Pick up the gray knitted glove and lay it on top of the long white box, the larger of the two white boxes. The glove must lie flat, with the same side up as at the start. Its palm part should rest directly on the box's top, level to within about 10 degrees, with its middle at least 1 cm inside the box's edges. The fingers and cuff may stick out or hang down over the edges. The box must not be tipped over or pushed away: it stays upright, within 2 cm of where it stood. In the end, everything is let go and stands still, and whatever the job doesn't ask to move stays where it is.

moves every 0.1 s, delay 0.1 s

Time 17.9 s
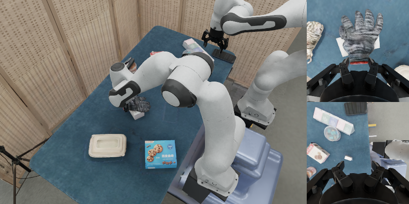C555 R580718493502600500580499440085e672632421 L454776434500600499528499404059e524642374

L498500501
hold
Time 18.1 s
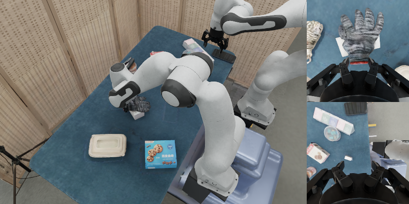C555 R580718493502600500580499440085e672632421 L454776434500600499528499404059e524642374

hold
hold
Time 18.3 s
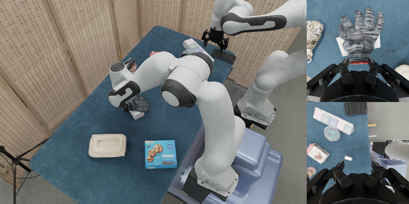C555 R580718493502600500580499440085e672632421 L453776435500600499528499404059e524643374

hold
hold
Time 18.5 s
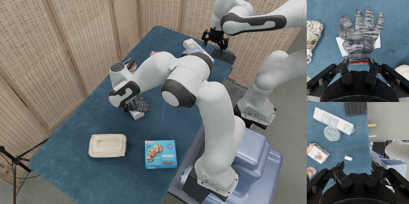C555 R580718493502600500580499440085e672632421 L453776435500600499528499404059e524643374

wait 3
L500500500499501499526
L500499500499501499526
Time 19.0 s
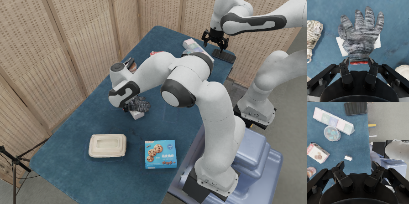C555 R580718493502600500580499440085e672632421 L453776434500600499527499404059e524643374

L500497500500500500526
L500496499501500500519
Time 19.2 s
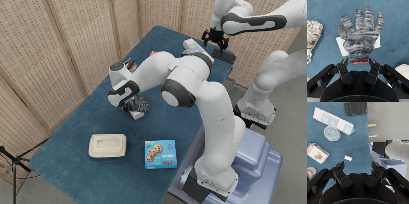C555 R580718493502600500580499440085e672632421 L453775435500600498527498404075e524643374

L501485499500500500510
L501475500
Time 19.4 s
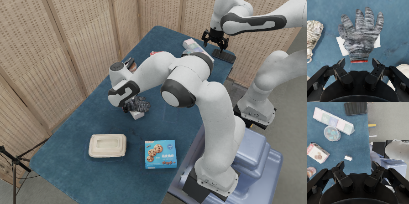C555 R580718493502600500580499440085e672632421 L453774434500600499527499404085e525642373

L502461500
L503455499
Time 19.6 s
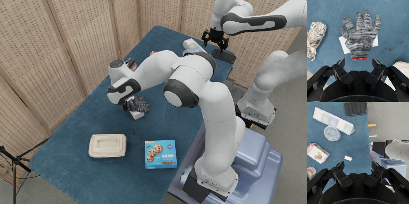C555 R580718493502600500580499440085e672632421 L453766435499600498527499404085e528639371

L502455499
L502458499
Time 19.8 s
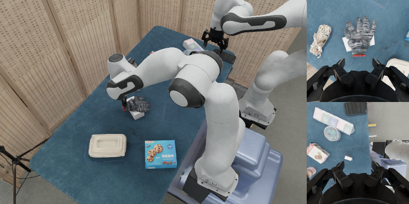C555 R580718493502600500580499440085e672632421 L453756435499600498528499404085e532636369

L502478500
L502494500
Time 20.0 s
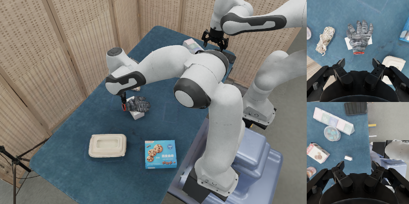C555 R580718493502600500580499440085e672632421 L453750435499600498528498404085e534634367

L501504500
L500502500
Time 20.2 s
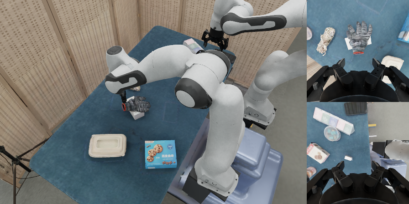C555 R580718493502600500580499440085e672632421 L453751434500600498527498404085e535634367

hold
hold
